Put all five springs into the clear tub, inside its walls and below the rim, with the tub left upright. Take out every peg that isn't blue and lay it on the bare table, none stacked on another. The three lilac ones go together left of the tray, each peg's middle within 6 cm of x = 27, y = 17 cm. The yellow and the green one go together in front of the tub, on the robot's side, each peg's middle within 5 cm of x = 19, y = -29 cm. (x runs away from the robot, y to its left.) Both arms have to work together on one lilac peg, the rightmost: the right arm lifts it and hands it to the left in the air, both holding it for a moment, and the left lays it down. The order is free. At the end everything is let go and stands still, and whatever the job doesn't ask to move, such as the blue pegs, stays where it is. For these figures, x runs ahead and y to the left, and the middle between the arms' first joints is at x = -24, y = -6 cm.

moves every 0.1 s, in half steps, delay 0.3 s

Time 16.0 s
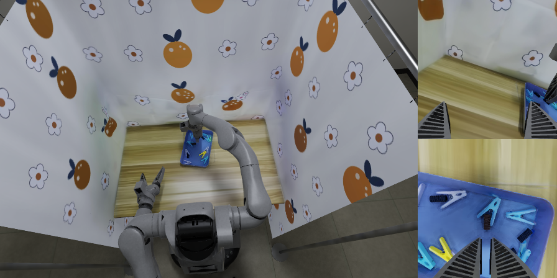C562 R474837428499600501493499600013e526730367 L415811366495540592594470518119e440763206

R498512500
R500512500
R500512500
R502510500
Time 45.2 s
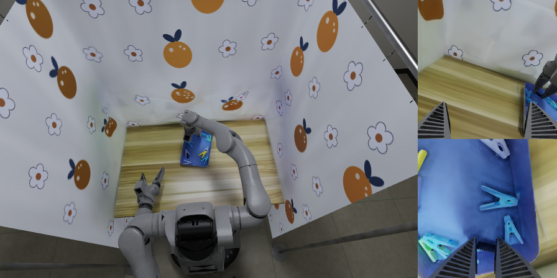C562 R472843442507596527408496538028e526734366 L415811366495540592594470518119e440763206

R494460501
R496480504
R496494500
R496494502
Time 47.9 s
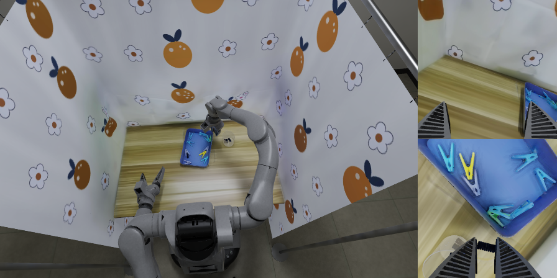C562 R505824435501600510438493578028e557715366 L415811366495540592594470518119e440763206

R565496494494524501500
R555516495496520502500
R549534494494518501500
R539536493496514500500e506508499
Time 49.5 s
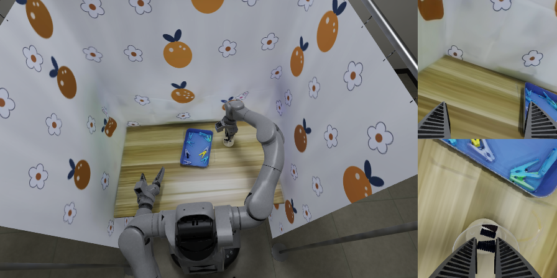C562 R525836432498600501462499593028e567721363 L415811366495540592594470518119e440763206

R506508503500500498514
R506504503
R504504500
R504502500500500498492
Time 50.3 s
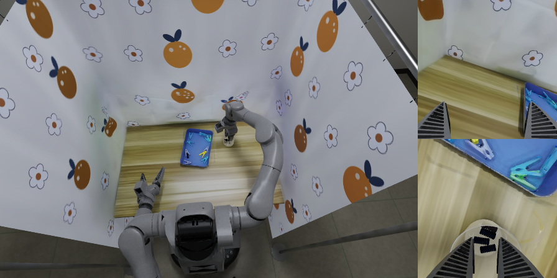C562 R525838433498600501462499593033e566722364 L415811366495540592594470518119e440763206

hold
hold
hold
hold
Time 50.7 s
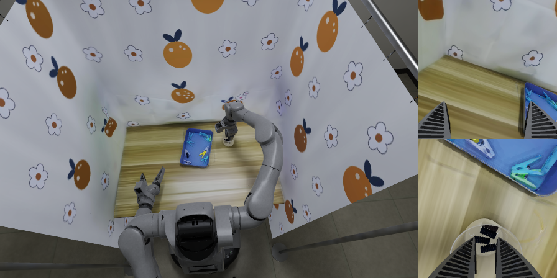C562 R526838433499600501462499593030e566722364 L415811366495540592594470518119e440763206

hold
R500488500
R500476498
R498448502
R498428504
R473422508504510502505
R447426509504522502505
R427458510504528502511
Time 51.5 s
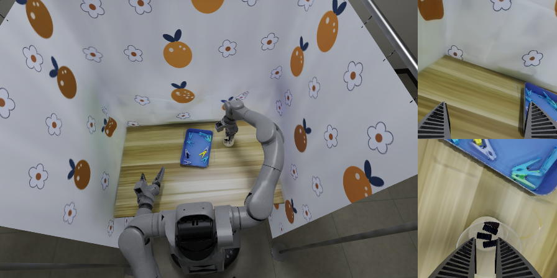C562 R526833432500600500462500593030e566719364 L415811366495540592594470518119e440763206

R423492511504530502509
R443508507504520502505
R443516505502520502516
R431518506502526504515
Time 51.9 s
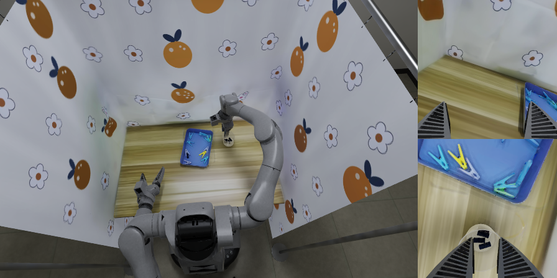C562 R517822434500600502477498597039e562714364 L415811366495540592594470518119e440763206

R441518505502522502509
R449530504502520502500
R445536505502520502500
R448538502502518502500
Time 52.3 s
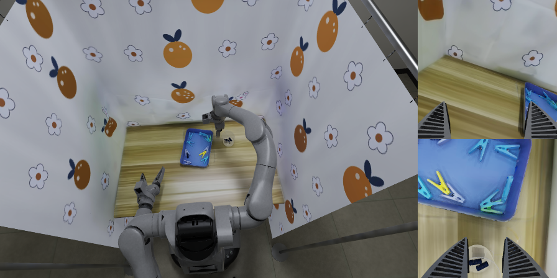C562 R506825436499600504493496600054e553717367 L415811366495540592594470518119e440763206

R464538501500512502500
R480538500500506502500
R484534499
R484526499
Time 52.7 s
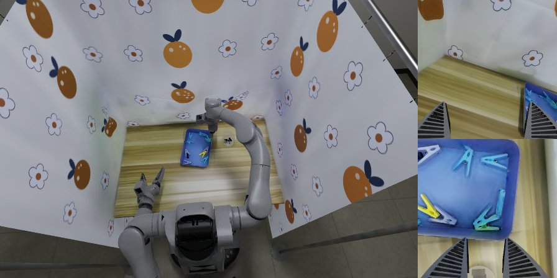C562 R498831437499600506506494600055e544724368 L415811366495540592594470518119e440763206

R486520501500502502500
R486516501
R488512501
R488510501500502502500
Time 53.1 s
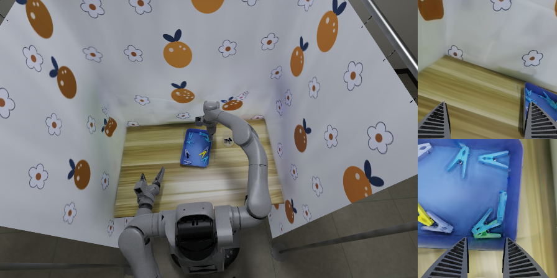C562 R496837437499600506508494599055e541729368 L415811366495540592594470518119e440763206

R488508501
R488510499
R490510499
R490506501
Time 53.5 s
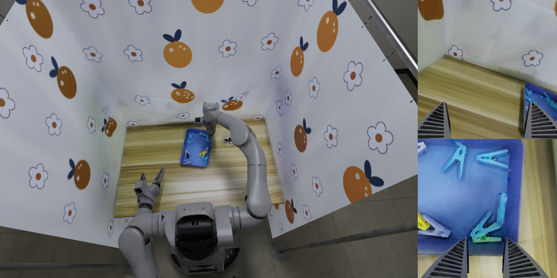C562 R496840438499600506509494599055e540731368 L415811366495540592594470518119e440763206

R490500501
R492498501
R492498501
R492498501
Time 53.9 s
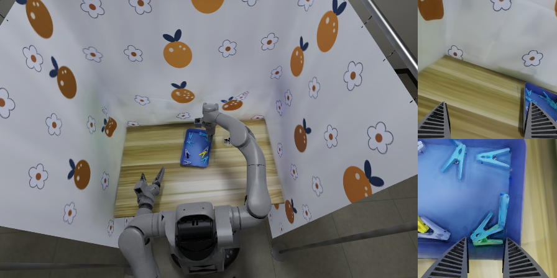C562 R495842437499600506510494599055e539732368 L415811366495540592594470518119e440763206

R492498501
R494498501
R496500500
hold
hold
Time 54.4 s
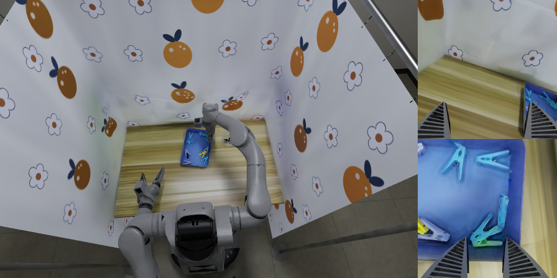C562 R495841438499600506510494599055e539733368 L415811366495540592594470518119e440763206

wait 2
R500504500500502500500
R500508502
R500510502
R500510500
R500512500
R502512500
R502512502
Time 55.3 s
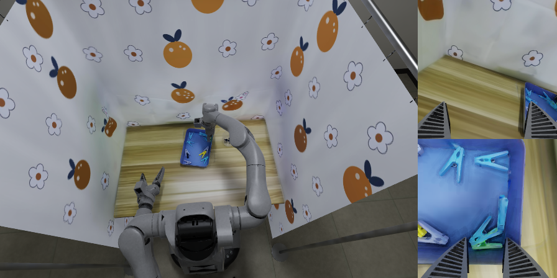C562 R494843438498600506511494599055e538734368 L415811366495540592594470518119e440763206

R502510502
R502508502
R504506502
R504502502502500500486
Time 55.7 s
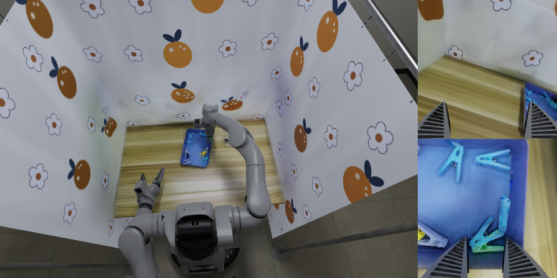C562 R494845438498600506511495599055e538735368 L415811366495540592594470518119e440763206

R504500502502500500486
R506500503500500498492
R507496509502502498495
R506498503500500498495
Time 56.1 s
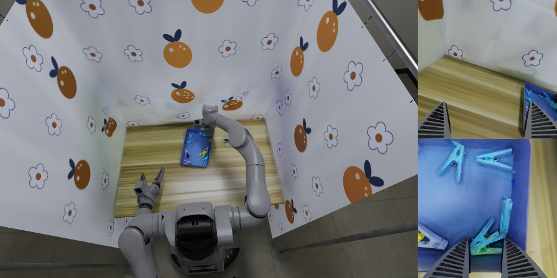C562 R493846437498600506510495599048e538736368 L415811366495540592594470518119e440763206

R506498501500500498495
R506494503500500500505
R506490503
R506482504
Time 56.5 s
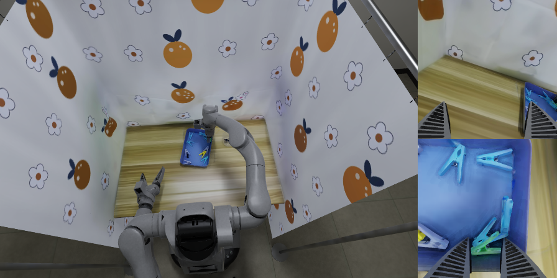C562 R493845437498600506511495599046e538735368 L415811366495540592594470518119e440763206

R504476502
R504466500
R504460500
R504450500
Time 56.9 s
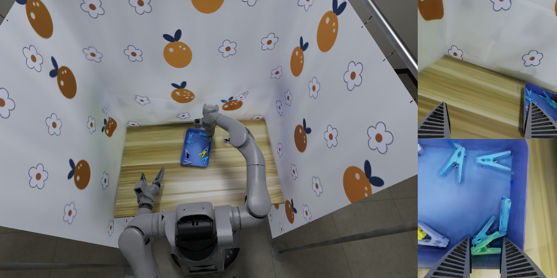C562 R494844437497600506510494599046e539734368 L415811366495540592594470518119e440763206

R504444500
R502462502
R500500500
R500500500
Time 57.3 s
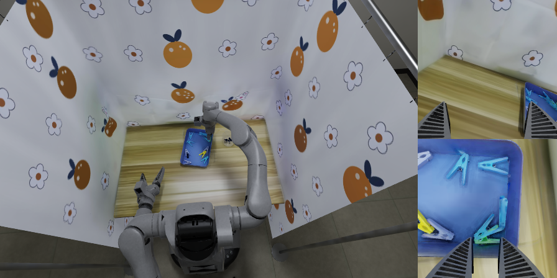C562 R494836437498600506510495599040e540729368 L415811366495540592594470518119e440763206

hold
R502494502
R502496502
R502496502
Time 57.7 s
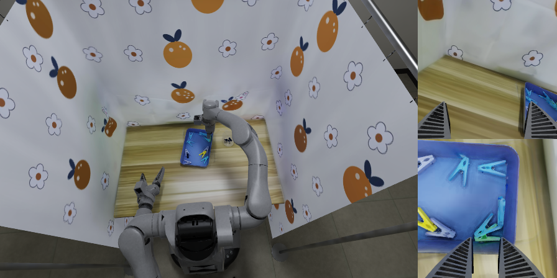C562 R494834437498600506510494599040e541727368 L415811366495540592594470518119e440763206

R502496500
R502510500500500500518
R504520500502500498518
R504526502502500498511
R502524498
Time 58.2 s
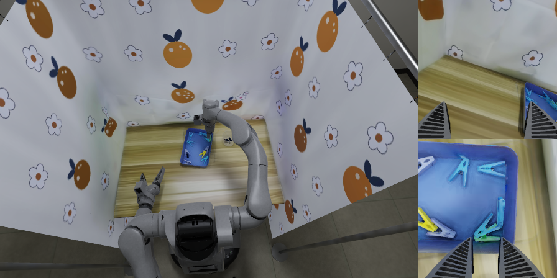C562 R494834437497600506511495599043e540727368 L415811366495540592594470518119e440763206

R502516500
R502514500
R502514500
R502514500
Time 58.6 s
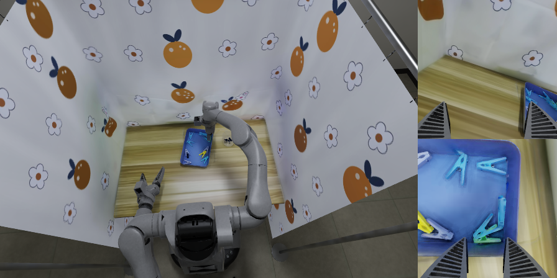C562 R494837437498600506511494599057e540729368 L415811366495540592594470518119e440763206

R502514502
R500514502
R502514502
R502508502
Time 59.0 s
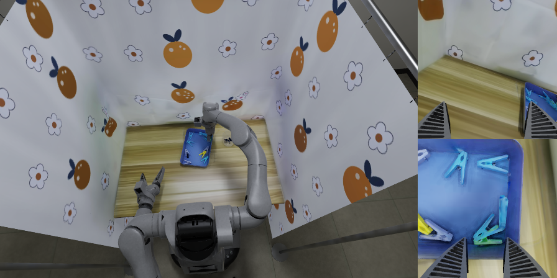C562 R494839437498600506511494599057e540731368 L415811366495540592594470518119e440763206

R504504502
R504504502
R504502502
R504502502
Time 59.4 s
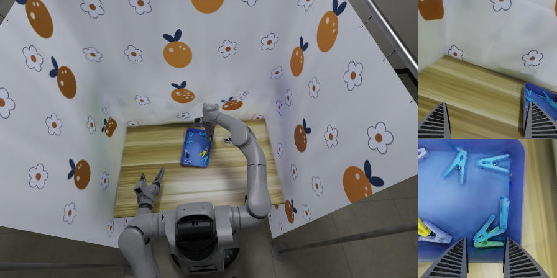C562 R494841437498600506511494599057e540732368 L415811366495540592594470518119e440763206

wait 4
R500508502
R498516502
R498518500
R498514500
R500512500
R498512500
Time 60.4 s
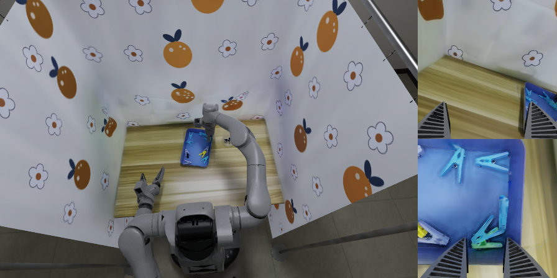C562 R494843438498600507511494599057e539733368 L415811366495540592594470518119e440763206

R500510500
R500508500
R500504500
R500500498
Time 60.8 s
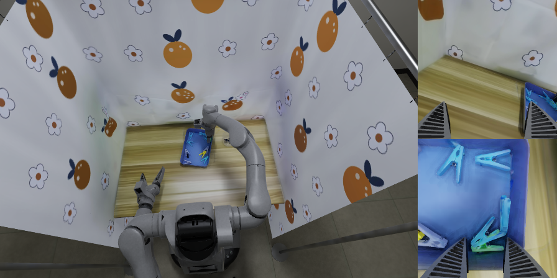C562 R494845438498600507511494599057e538735368 L415811366495540592594470518119e440763206

R499500494
R499500492
R499500490
R499500486
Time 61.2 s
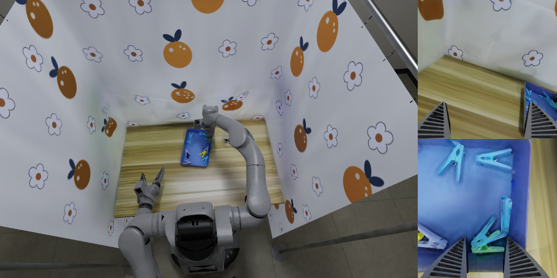C562 R494846438498600507510493599057e538735368 L415811366495540592594470518119e440763206

R499502486
R497502488
R497502490
R497502490
